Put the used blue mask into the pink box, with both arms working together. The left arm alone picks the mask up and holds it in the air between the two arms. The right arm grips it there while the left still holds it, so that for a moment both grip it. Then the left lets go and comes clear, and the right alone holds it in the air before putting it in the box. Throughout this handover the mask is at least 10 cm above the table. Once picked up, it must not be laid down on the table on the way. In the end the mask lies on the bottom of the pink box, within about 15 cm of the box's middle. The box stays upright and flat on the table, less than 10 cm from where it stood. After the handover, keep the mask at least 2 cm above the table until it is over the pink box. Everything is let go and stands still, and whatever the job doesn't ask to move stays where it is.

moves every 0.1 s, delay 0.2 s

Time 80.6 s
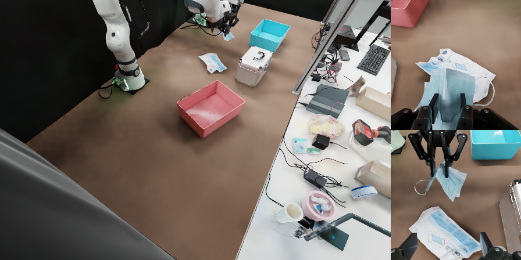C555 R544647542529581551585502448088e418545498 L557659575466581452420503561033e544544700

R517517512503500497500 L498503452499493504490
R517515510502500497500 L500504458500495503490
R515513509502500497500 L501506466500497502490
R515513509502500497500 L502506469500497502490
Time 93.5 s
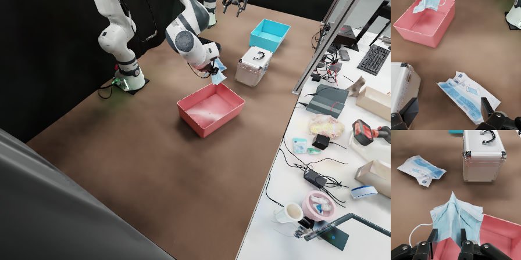C555 R523650445535577554585499447035e419546480 L560630564468579447414500552088e541543705

R495536452498497505490
R495540456499497505490
R497547464499498505490
R500552471500498504490 L500499498
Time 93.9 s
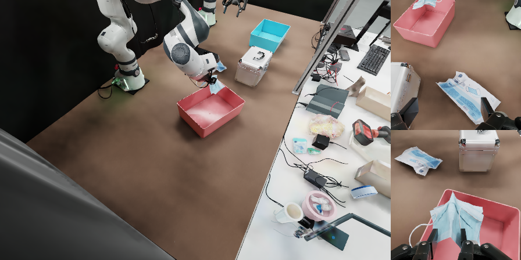C555 R521656434534578553585499447035e425548476 L560630564468579447414500552088e541543705

R502554477500498503490 L500499498
R506556482 L500498498
R508557485 L500498498
R509555488 L501499499
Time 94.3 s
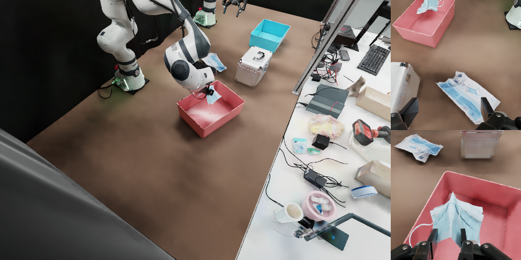C555 R518671428531578554586501449035e433553471 L559630564468579447415500552088e541543705

R510543491 L501499499
R510538492
R510533492
R510530492
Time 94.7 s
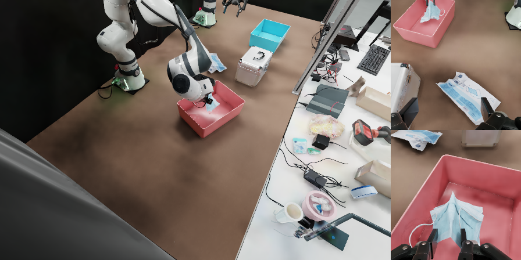C555 R518681427530579554586501449035e438557468 L560630564468579447415500552088e541543705

R509529492
R508527492
R508522493
R508520493
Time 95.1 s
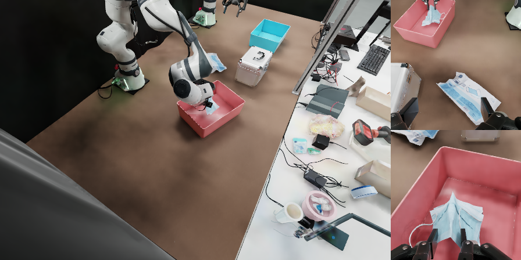C555 R518686427531579554586501449035e441559467 L560630564468579447414500552088e541543705

R509520493
R509520493
R509522493
R508522493
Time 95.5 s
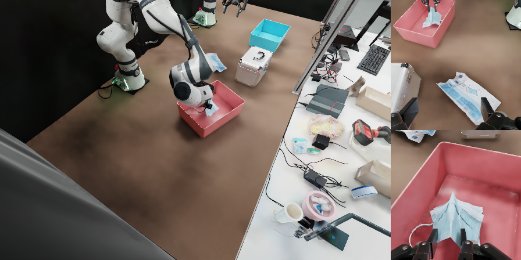C555 R518689427531579554586501449035e442560466 L560630564468579447414500552088e541543705

R508520493
R508517494
R508514494
R508513494
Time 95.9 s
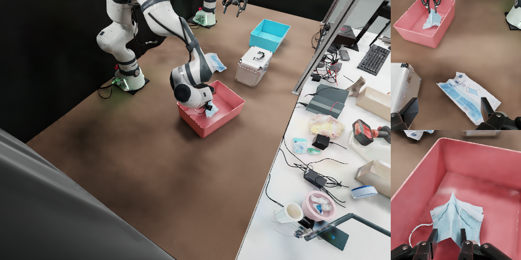C555 R518691427530579554586501449035e443561465 L560630564468579447414500552088e541543705

R508512494
R508512494
R507512495
R505510496
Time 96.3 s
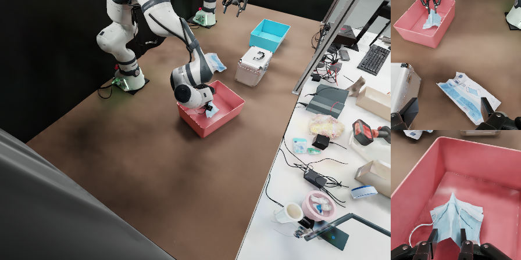C555 R519692426531579553586501449035e445562464 L560630564468579447414500552088e541543705

R503506497
hold
R500497500
R499495501
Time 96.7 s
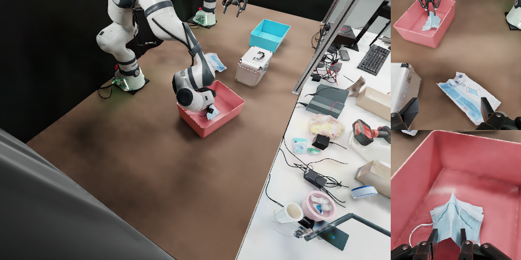C555 R520696425530579553586502449035e446564463 L560630564468579447414500552088e541543705

R498496502
R498496502
R498496502
R498496502
R498496502
R498496502
R498496502
R497497503
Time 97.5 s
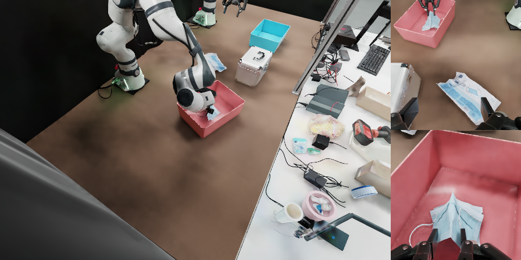C555 R521695425530579553586501449035e446564463 L560630564468579447414500552088e541543705

R497498503
R496500503
R497500502
R498500502
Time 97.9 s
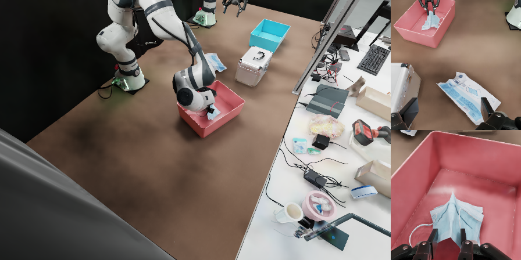C555 R521694425531579553586501449035e446564463 L560630564468579447414500552088e541543705

hold
hold
hold
R500500500500500501514
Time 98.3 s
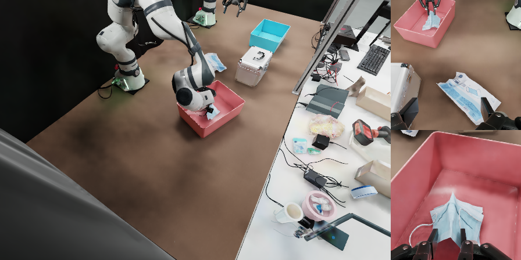C555 R520694426531579553586501449035e446563463 L560630564468579447414500552088e541543705

R500501500500500501514
R500501500500500501514
R500501500500500501510
hold
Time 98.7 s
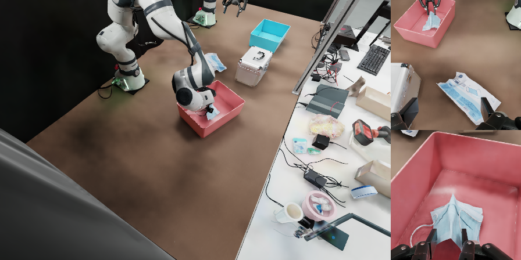C555 R520694426531579553586501449048e446563463 L560630564468579447414500552088e541543705

hold
hold
hold
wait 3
R499487498500500500540
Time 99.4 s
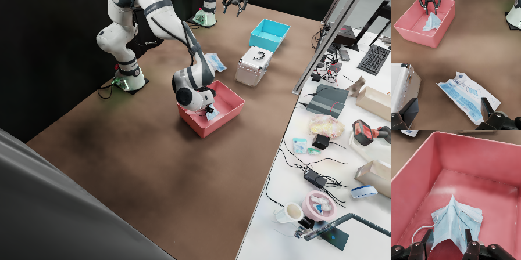C555 R520694426531579553586501448048e445563464 L560630564468579447414500552088e541543705

R498473496500500500540
R496454493499499500539
R495438490499499500527
R494432489499500500515
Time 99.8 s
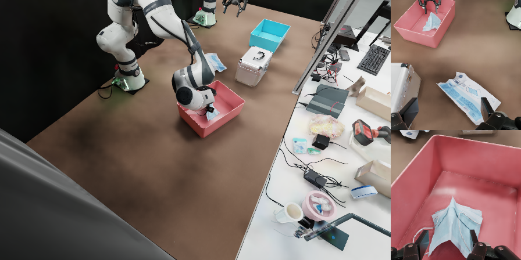C555 R520690426530579554586502448073e443561465 L560630564468579447414500552088e541543705

R494432489
R494443491
R495455492
R496474493
